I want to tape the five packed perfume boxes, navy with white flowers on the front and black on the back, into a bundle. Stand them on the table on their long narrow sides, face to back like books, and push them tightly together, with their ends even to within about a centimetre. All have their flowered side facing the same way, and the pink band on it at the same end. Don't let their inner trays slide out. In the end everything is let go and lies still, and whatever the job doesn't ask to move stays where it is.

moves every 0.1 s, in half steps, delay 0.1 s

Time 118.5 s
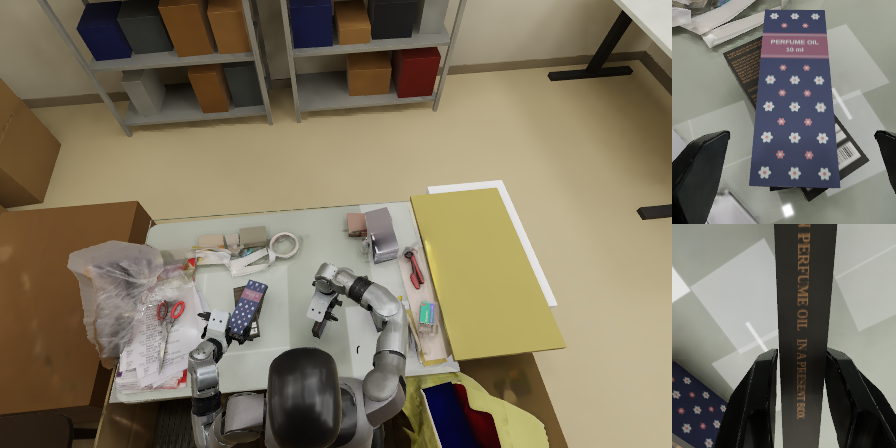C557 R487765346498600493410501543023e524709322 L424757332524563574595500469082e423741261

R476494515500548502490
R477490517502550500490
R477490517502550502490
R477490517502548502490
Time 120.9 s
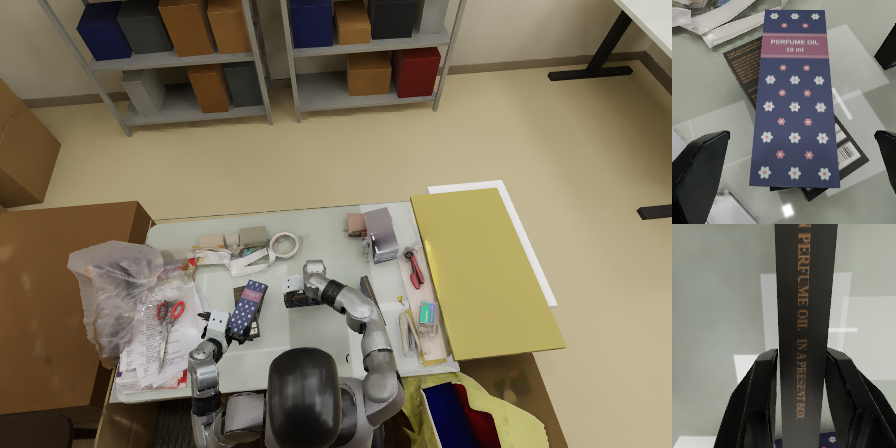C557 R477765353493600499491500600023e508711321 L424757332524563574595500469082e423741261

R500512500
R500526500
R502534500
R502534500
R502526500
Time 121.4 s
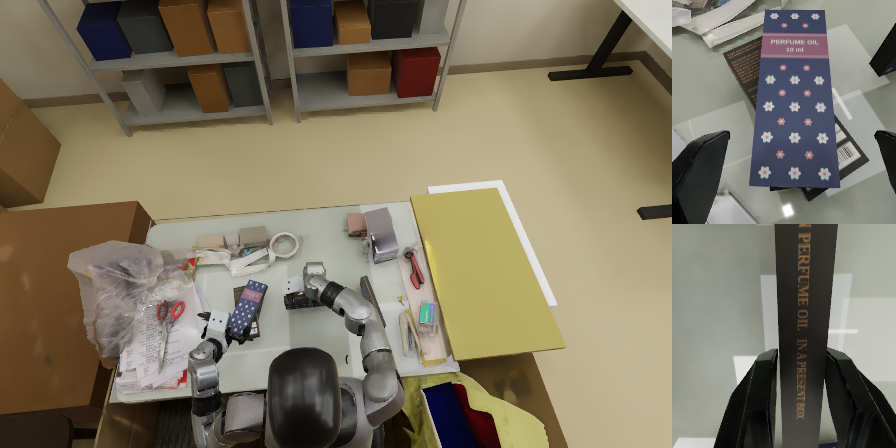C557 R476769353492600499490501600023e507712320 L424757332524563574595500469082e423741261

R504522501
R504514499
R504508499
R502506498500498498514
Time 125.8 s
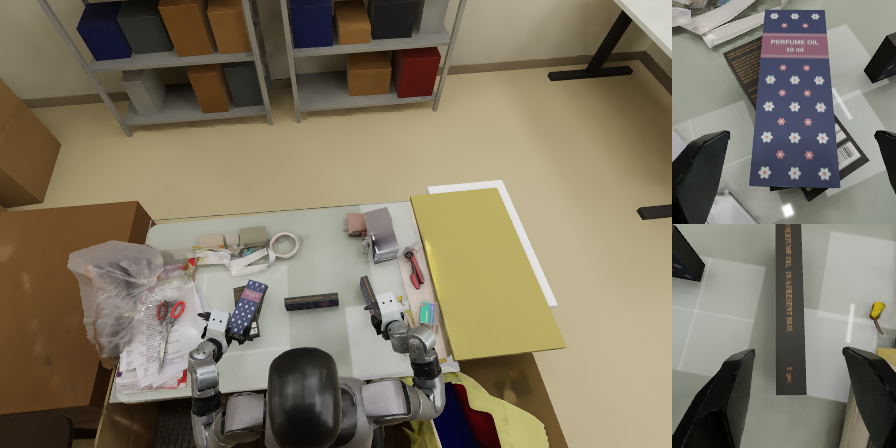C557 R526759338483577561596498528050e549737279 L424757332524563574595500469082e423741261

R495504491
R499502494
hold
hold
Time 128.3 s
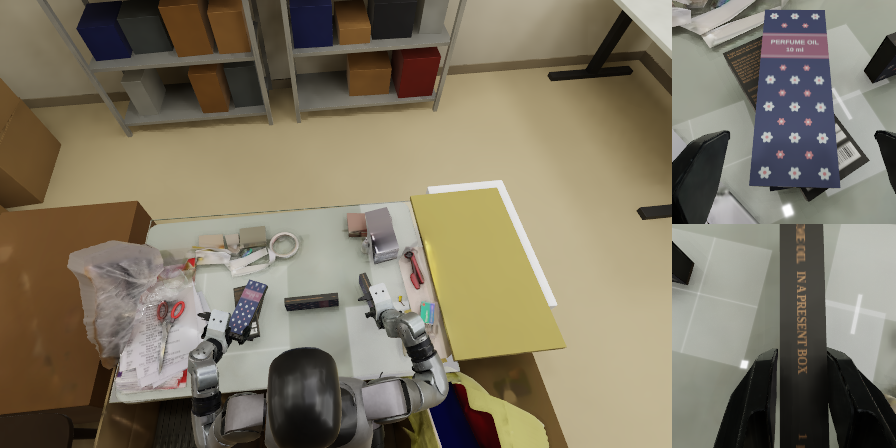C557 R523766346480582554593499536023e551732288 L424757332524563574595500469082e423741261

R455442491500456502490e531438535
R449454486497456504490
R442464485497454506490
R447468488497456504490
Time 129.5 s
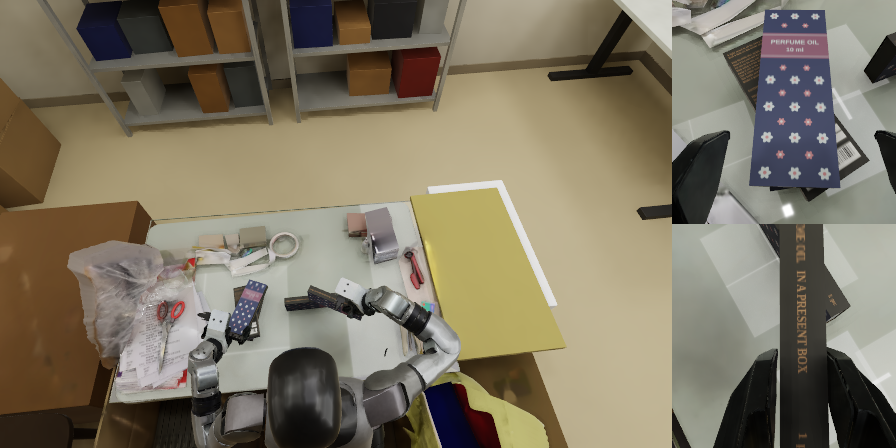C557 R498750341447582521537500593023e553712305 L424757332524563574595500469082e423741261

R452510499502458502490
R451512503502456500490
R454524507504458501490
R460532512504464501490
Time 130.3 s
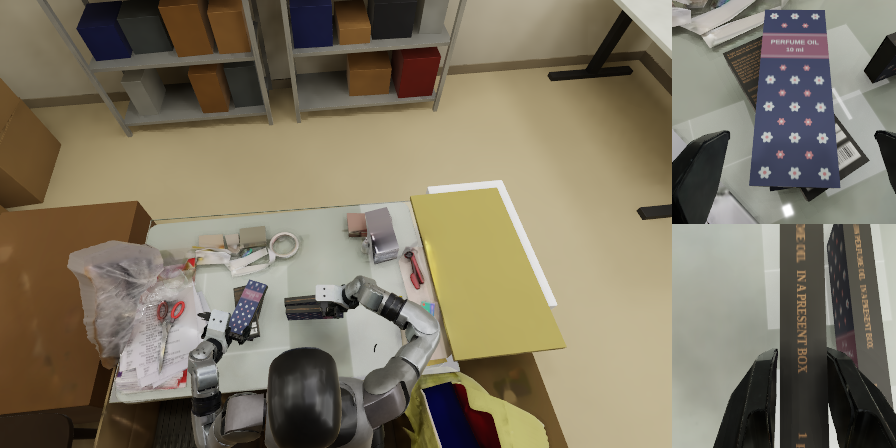C557 R485759340443582496496502600023e544714313 L424757332524563574595500469082e423741261

R489512517506494501490
R491508517506496503490
R489506517504496503490
R490506515
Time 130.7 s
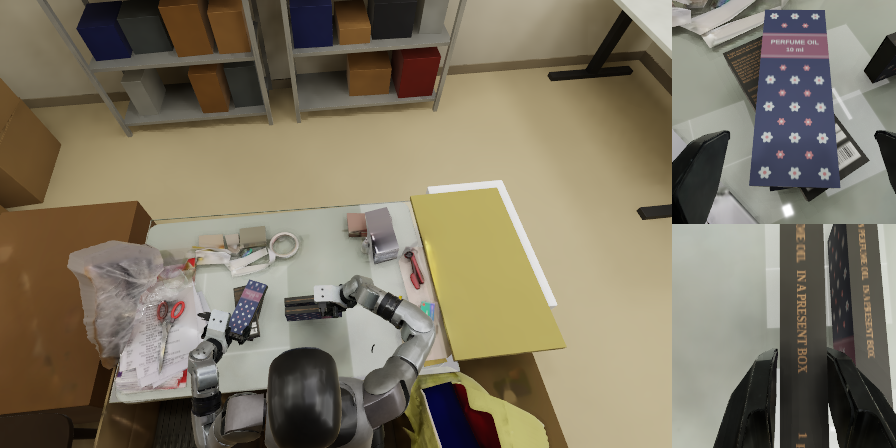C557 R484763341443582494492502600023e542715314 L424757332524563574595500469082e423741261

R492506513504496503490
R492502513506498503490
R492498511
R493494507
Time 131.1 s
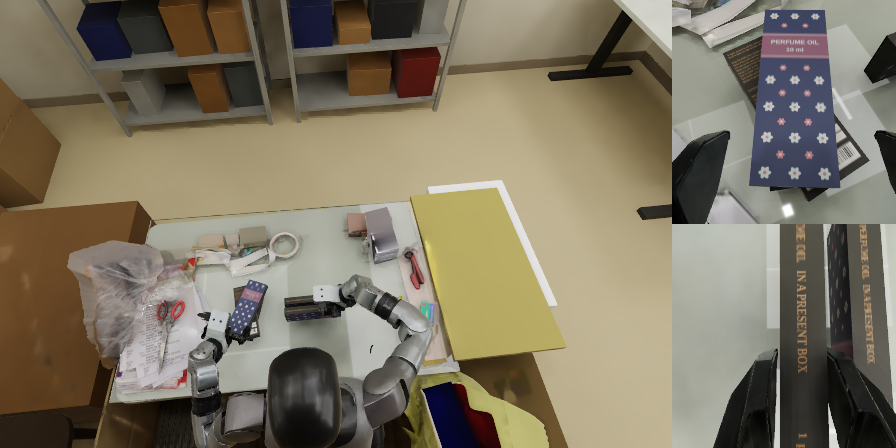C557 R483765342443582494491501600023e540716314 L424757332524563574595500469082e423741261

R495492507
R495492507
R495492507
R495492507
R495492505
R495494503
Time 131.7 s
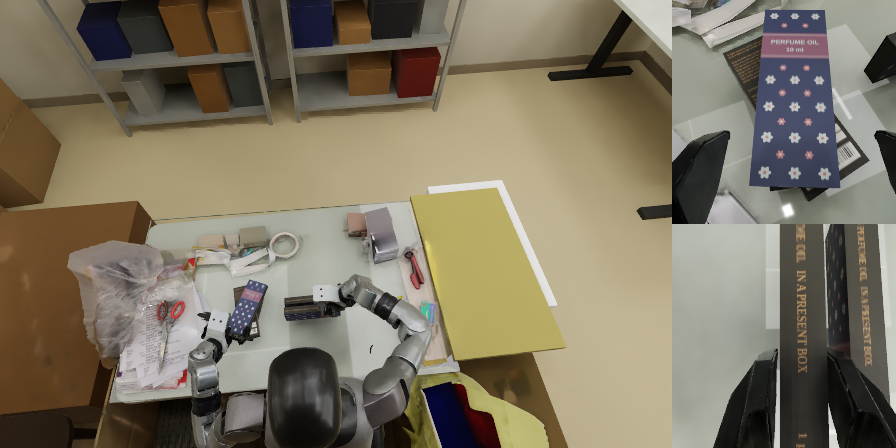C557 R483765343443582494491501600023e540717314 L424757332524563574595500469082e423741261

hold
hold
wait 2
R500518500 L503516519490502502500
R500536500 L507532537481504505500
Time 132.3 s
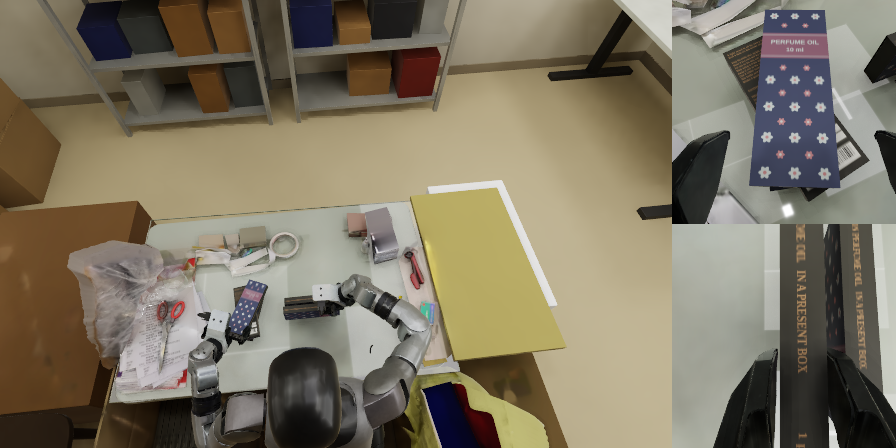C557 R482764343442582495491500600023e540717314 L424757333524563574595500469082e422741262

R504542501 L512550544477502507500
R506540499 L513560538476500509500
R506528499 L510550530485498506500
R504524499 L507538521492500503500
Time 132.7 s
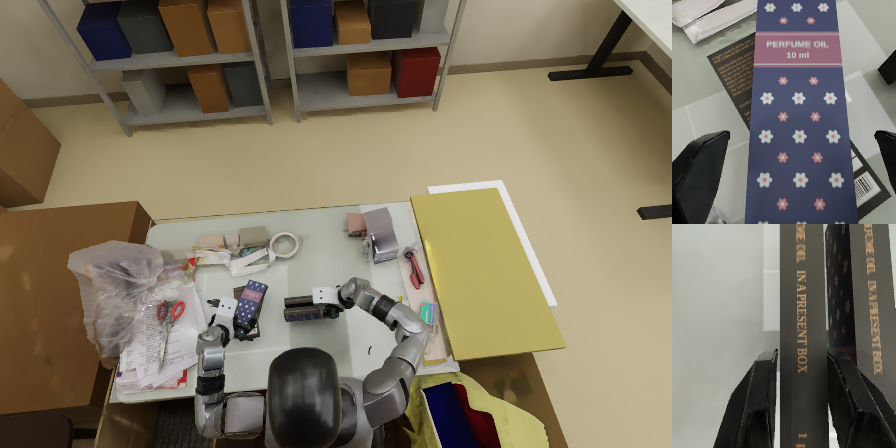C557 R482770343442581495491500600023e538719314 L426764340523571566594499467082e421741271

R504516499 L504522513
R505510497 L502508512
R505506497498498498514 L503500508502500502465
R503506496498498498508 L501496508502500502465
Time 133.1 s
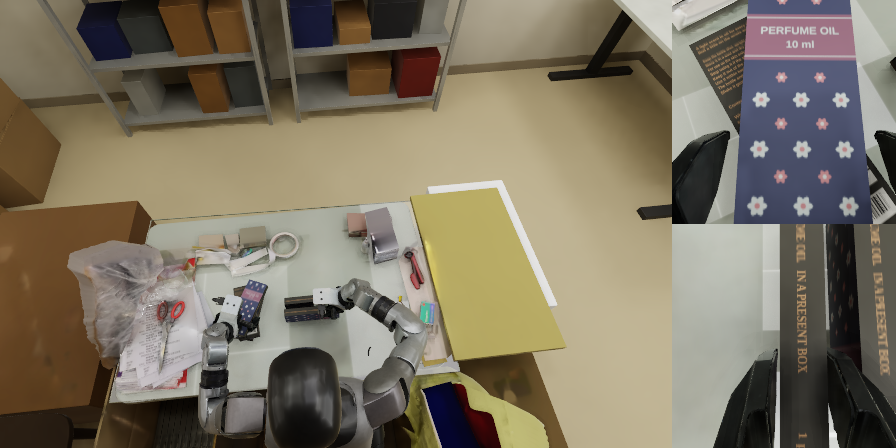C557 R482772344442581495491499600025e538720314 L427769342523574564595498467075e422741273

R505506497 L501496506502500500479
R505506497 L501496506502500500486
R503504496 L501496506502500500486
R504504499 L501496504502500500486
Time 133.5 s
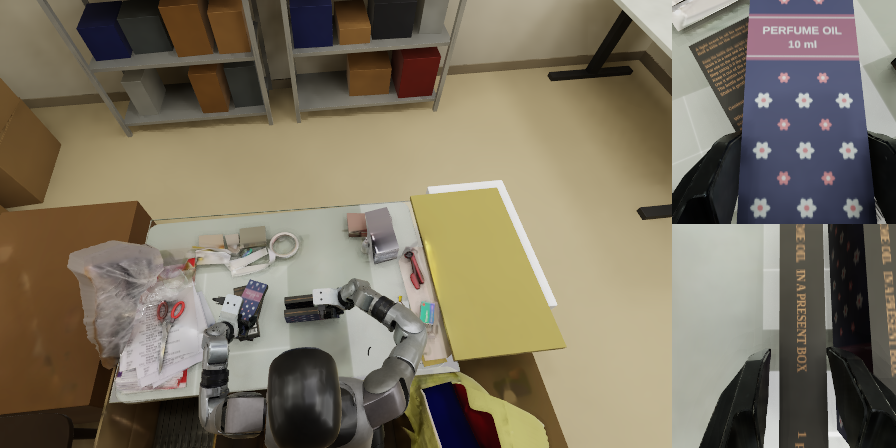C557 R482772343443582495490499599031e538720314 L427769342523574564595499468061e422741273

R502502498 L502496502
R504494501 L512476500503510505490
R504484501 L524456500503520507490
R504472501 L533454497510528518490
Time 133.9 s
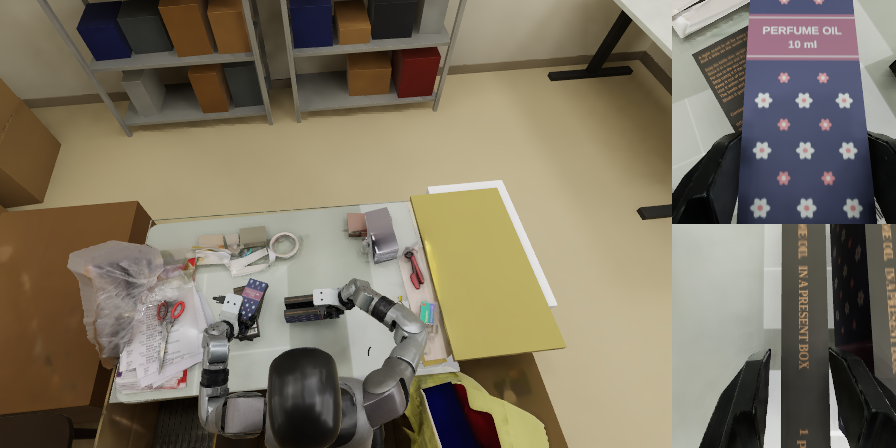C557 R483772343443582494490500599031e538720314 L427766342523573564594501465061e422741274

R500462500500502500500 L538466491513530522490
R498458500 L538476489518530527490
R498458500498502500500 L531478493522528532490
R498460500496504499500 L529482494524526532490
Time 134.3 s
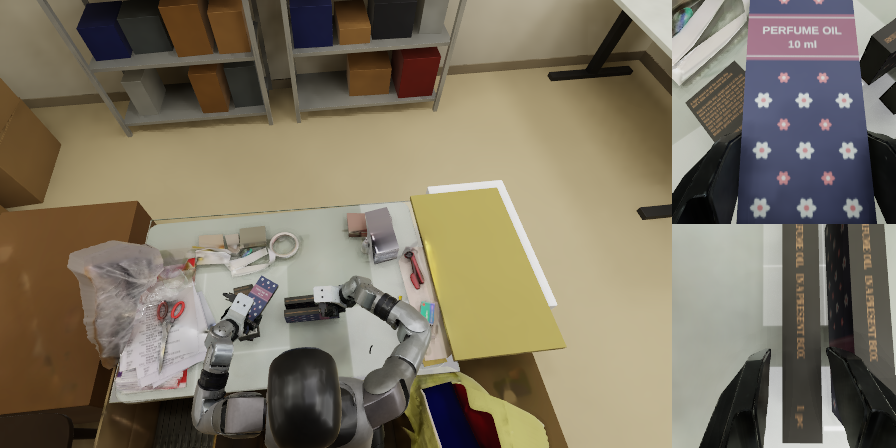C557 R484766343444583495490499600031e540717314 L433760341525571566585516450061e419738273

R498460500494506501500 L529482494526526532490
R496462499492508503500 L527484494526526530490
R496462501490508502500 L527484496528526530490
R494466501490510502504 L527486498528526528490
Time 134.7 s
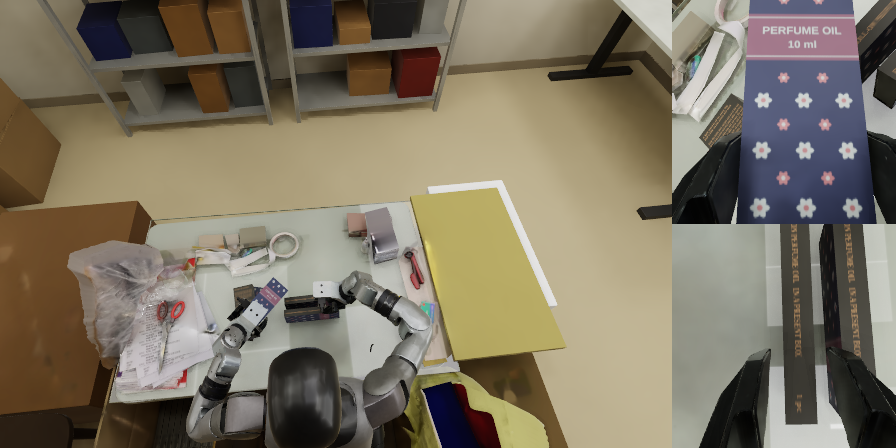C557 R484760343444583494493503600031e540714315 L438758340523566572571539442061e417737268

R495468503489512504500 L526488500528526528490
R495466503489510504505 L524490500530526527490
R493462503491508505500 L524490500530528527490
R493460503498504502505 L526492500531528525490
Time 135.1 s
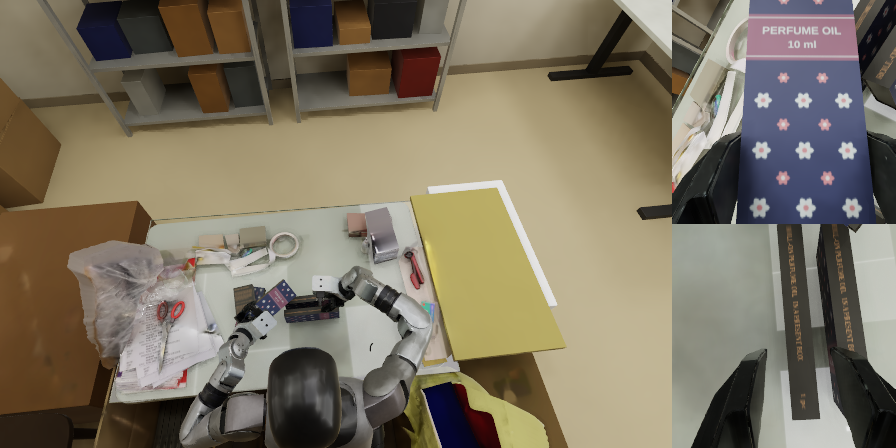C557 R483755344443582492498509600036e540712316 L442756340524557579554560440061e416735264

R495460503502500500500 L524494502531526525490
R494462501504494501500 L524496500533526521490
R494468501506492501500 L522496499533526521490
R496472501508490499500 L522498499533526521490
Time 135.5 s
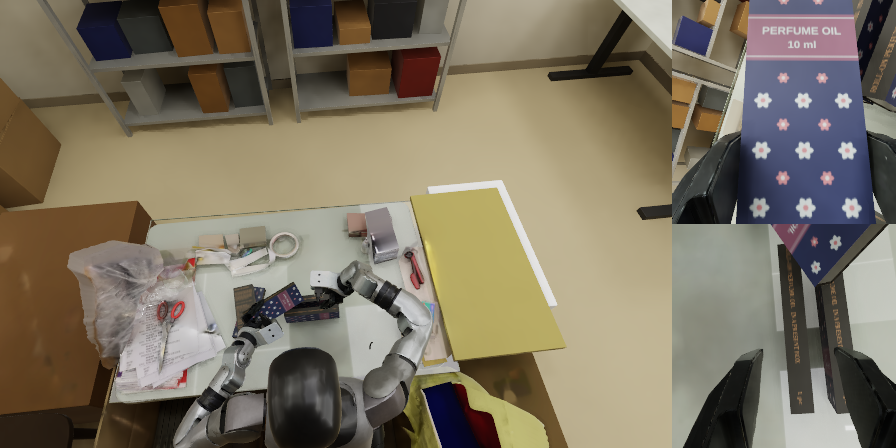C557 R482749344443582492497508600040e539708317 L446754340530545584535577447061e414733261

R495474503510490499500 L522498499534526519490
R497476504510490499505 L523500497534526517490
R497478504510490499505 L525500498534526517490
R495474503510490499505 L527500498534524515490
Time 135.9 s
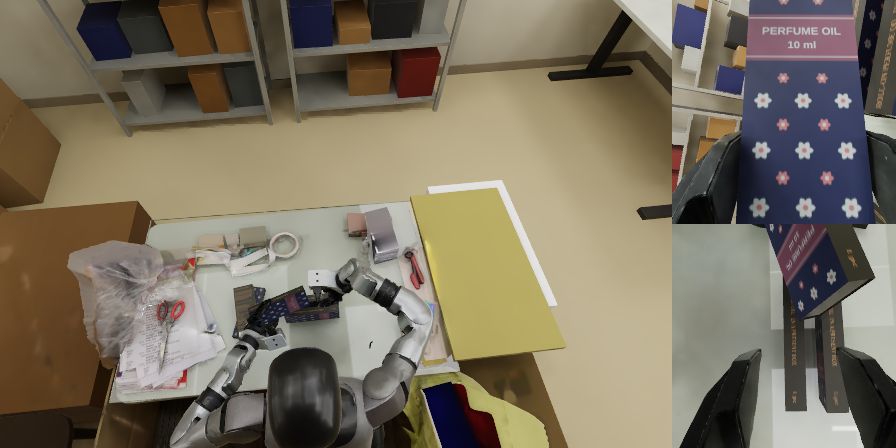C557 R481745344444582492491503600043e539706318 L450753341539530587518590460061e414732261

R493472503510490499500 L526496500536524513490
R492466503508492499506 L526494500537524511490
R492464503504492501505 L530492500537524510490
R492470501500498502507 L528490500527516506490
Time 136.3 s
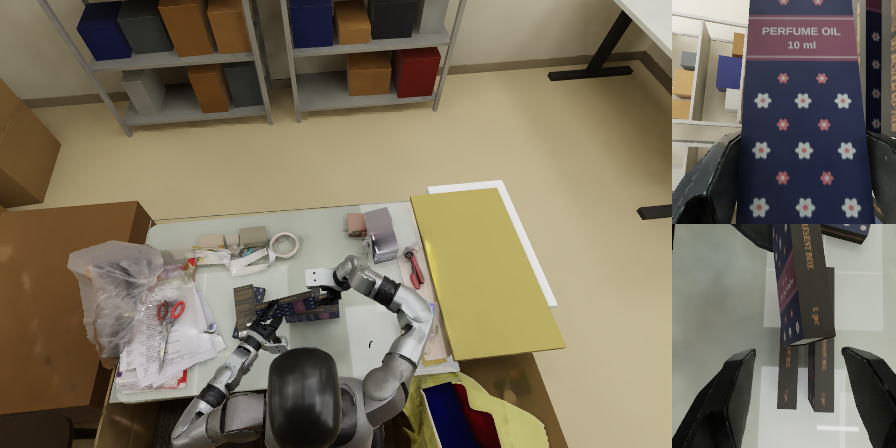C557 R480740344445583493485498599050e539703319 L455752342550514585506598481061e414733263

R496480501498502502505 L524490502518510505490
R494484501 L518488503512504502490
R492484501497502504500 L514488504510502501490
R494486501 L510490501508500501490
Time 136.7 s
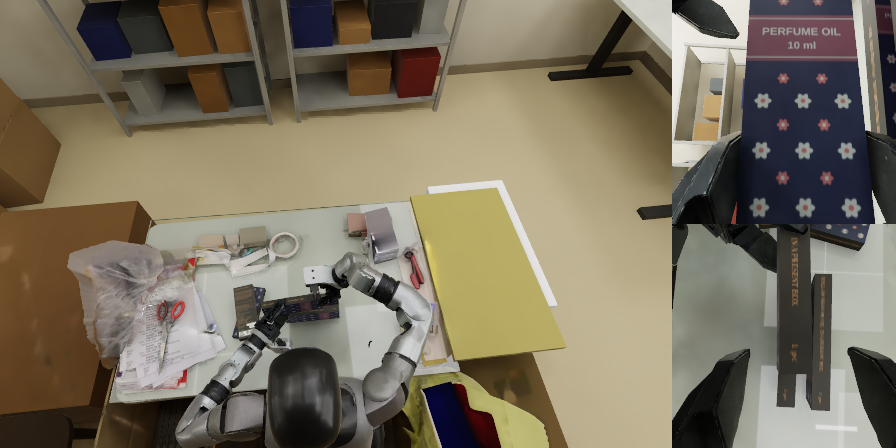C557 R479738344445583492484499599055e538702319 L460750342556506583501600492061e415734265

R494488501 L508490503508500499490
R494488501497500504500 L508488503506500499490
R494488501 L508490503506500499490
R492488501497502504500 L506492503504500501490
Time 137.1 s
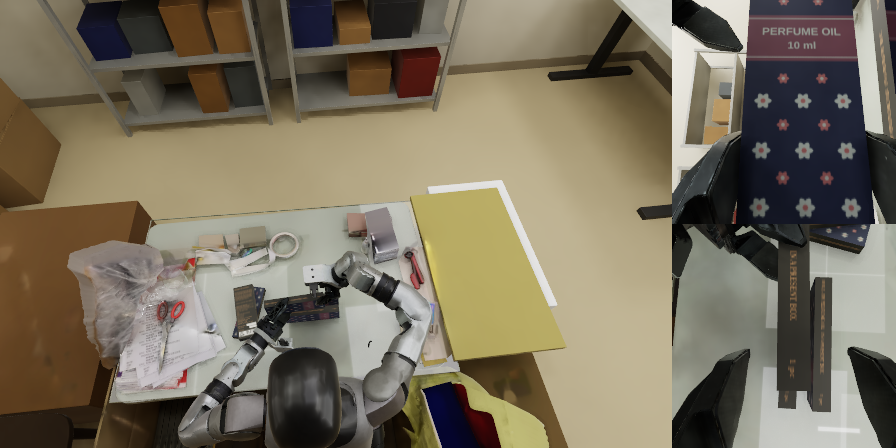C557 R479737344444583492485500599055e538701319 L462748343557503582500600496061e416735266

R492488501 L508492501504502499490
R494490501 L504494501
R496492501 L502496500
R496492501
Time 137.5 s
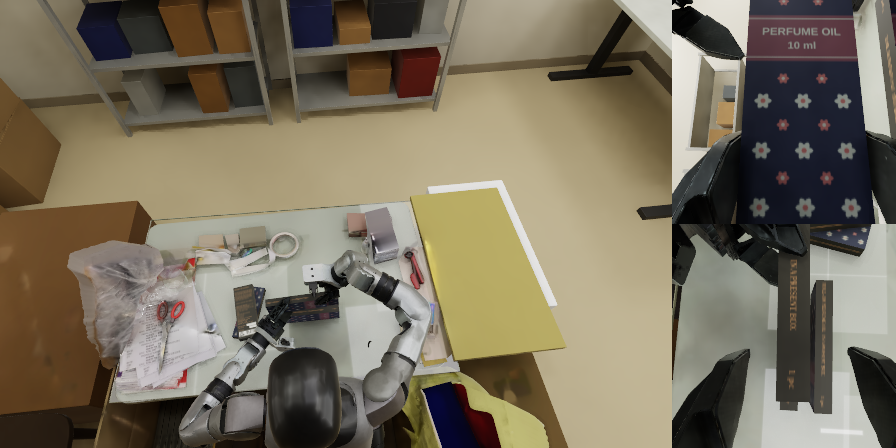C557 R479736344444582491485501599055e537701319 L463748343558502582500600498061e416736266

R495492503
R495492503
R498496502
hold
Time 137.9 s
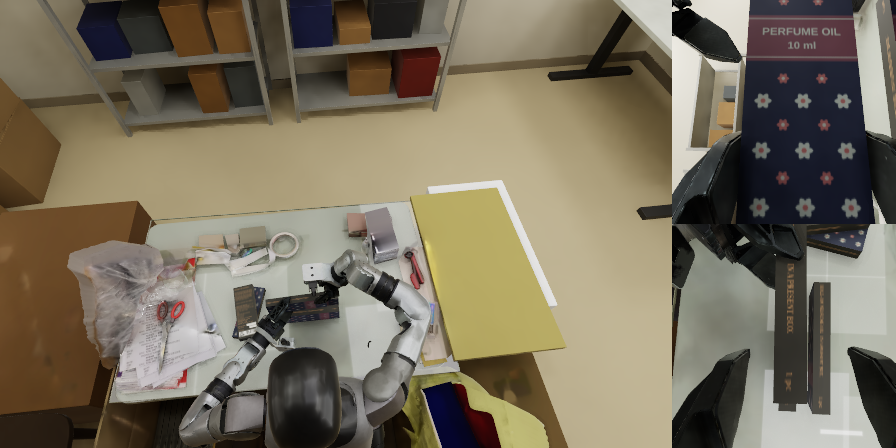C557 R478735344443582491486500599055e537701319 L463747343558501582500600498061e416736266

hold
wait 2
R493510495500502498494
R485522490502506498494
R475534488502504498492
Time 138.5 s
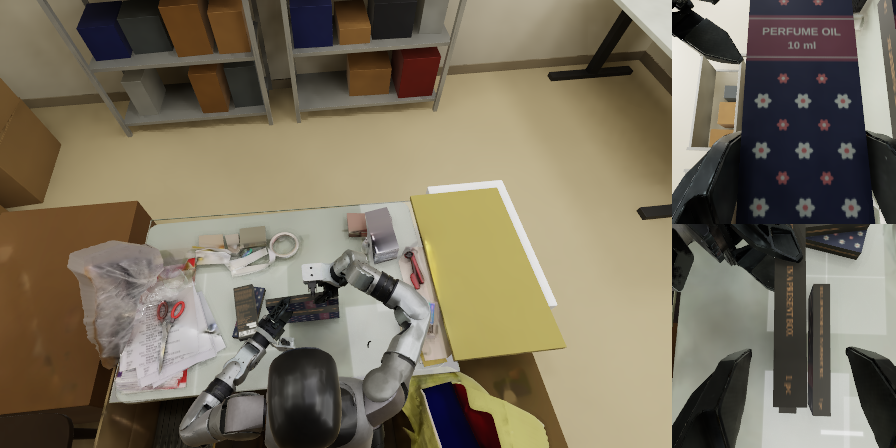C557 R478736344443582492487500599052e537701320 L463747343558501582500600498061e416736266

R473540490502502500495
R476534496500500500493
R486530500500500498495
R493520503502502498494
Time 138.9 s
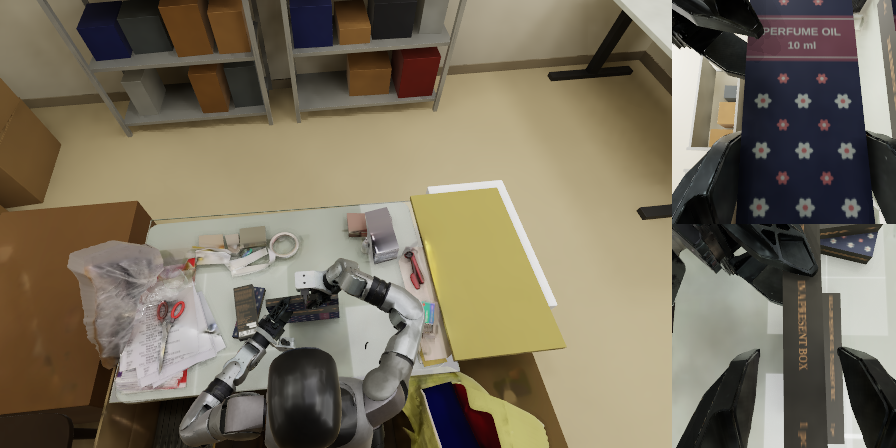C557 R473742342443582492488501599043e534705320 L463747343558501582500600498061e416736266

R498514502
R500508500502500498471
R500504500502498498472
R500504500500498498485
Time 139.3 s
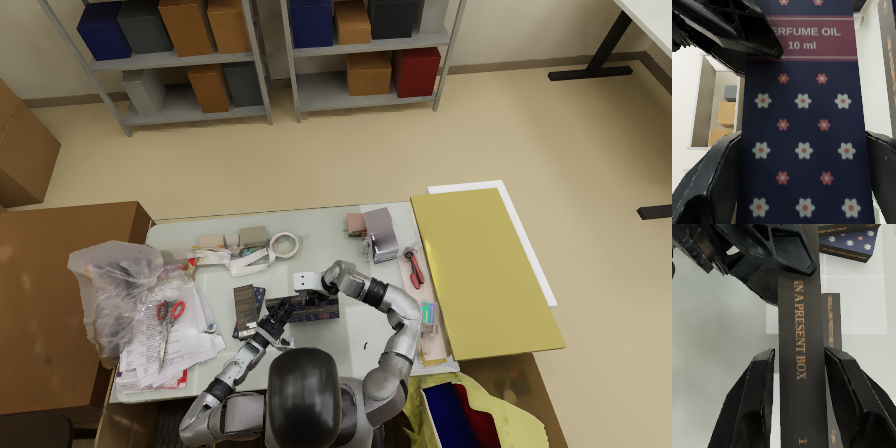C557 R472744342443582493489500599025e534706320 L463747343558501582500600498061e416736266

R500504500502498498488
R502504502502500498488
R502502500502500498488
L500498500500500500514
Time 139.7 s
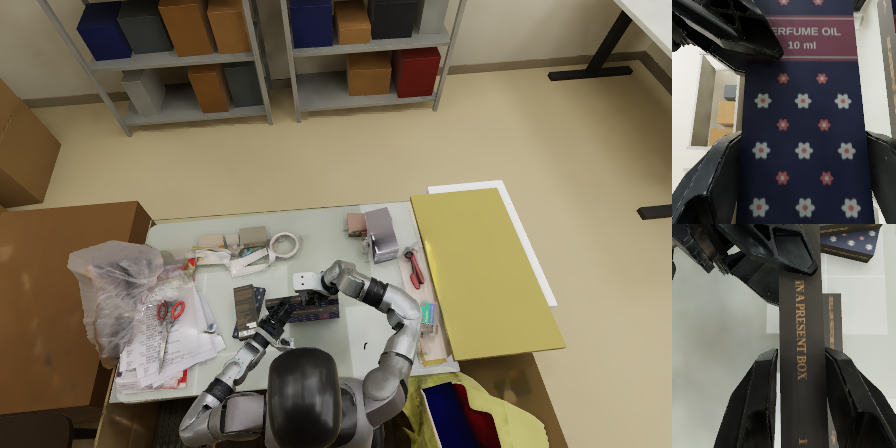C557 R472744342443582493488500599023e533706320 L463747343557501582500600498061e416736266

L500500500500500500513
L500500500500500500509
hold
hold
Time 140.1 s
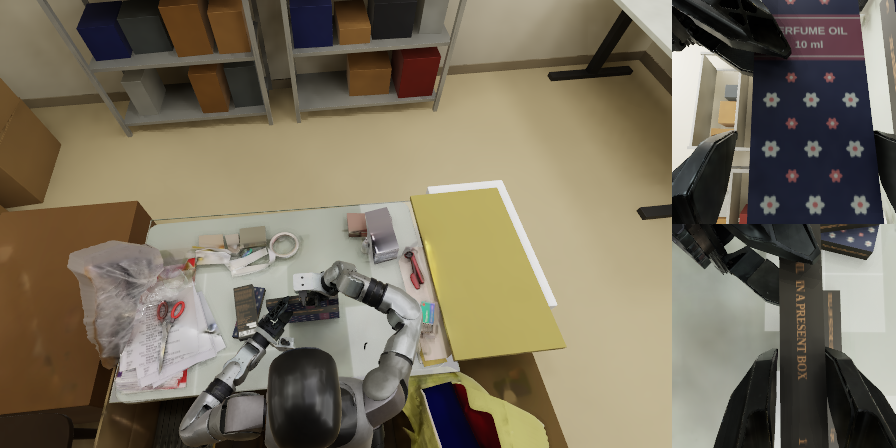C557 R472744342444582494488499599023e534706320 L463747343557501582501600499073e416736266

hold
L490502499500498500508
L482504495498498500508
R503500496 L475504494
R505504493498500502490 L473504492496498499500
R507506491 L471504492
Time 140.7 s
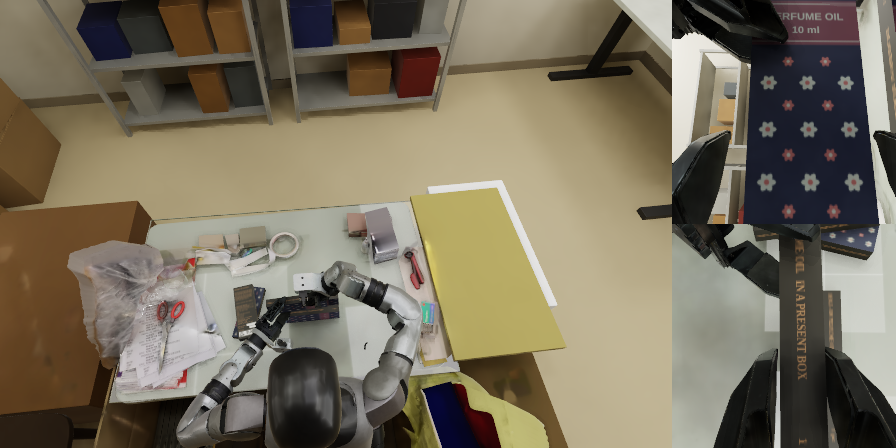C557 R473744342444582494488500599023e534707320 L460747342557501582501600498080e415734265

R508506489 L469502491496498499500
R508504489 L467502493494498499500
R508504489498498502490 L465504491490496499500
R508504489 L469506491488496496500
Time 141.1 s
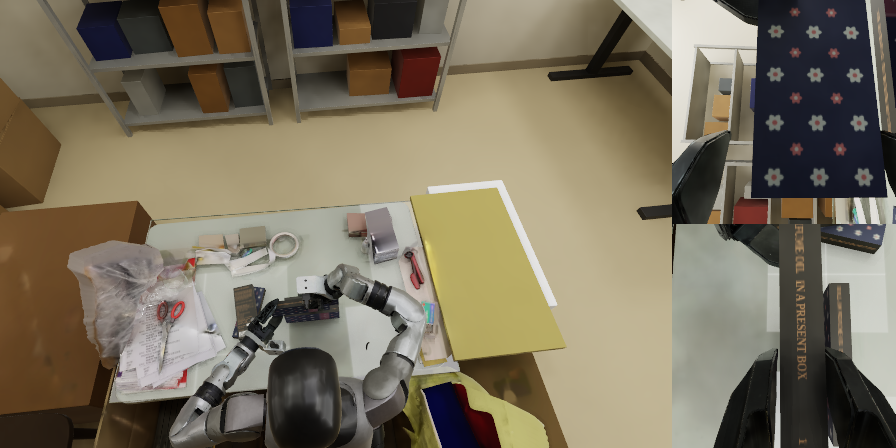C557 R474746340443582493488500599023e536708319 L455748341556504583501600495080e413731263

R508506489 L471506494486498496500
R506506487 L473506494483498493500
R506506489498500502490 L471510494479498493500
R506508489 L471512492471496490500
